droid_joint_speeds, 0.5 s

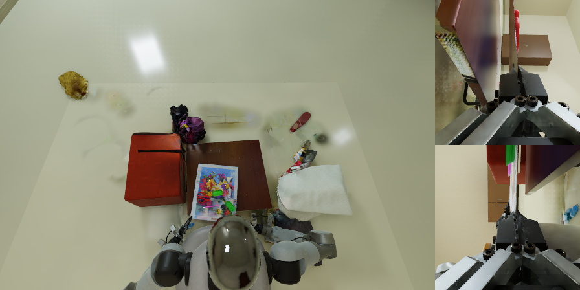R joints -45 40 -62 71 112 -3 -67, 208 -74 50, 32 95 0, 1 -1 -100, 2. L joints 94 -53 -4 -73 -104 6 64, 226 205 49, 84 -55 0, 0 -1 100, 2. Camera 67 44 1445, 44 -1 -90, -1 -100 1

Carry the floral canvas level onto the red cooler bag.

[0.01, -0.10, 0.00, 0.16, 0.00, 0.01, 0.06, 1.00, 0.10, 0.07, -0.04, -0.16, -0.04, -0.03, -0.06, 1.00]
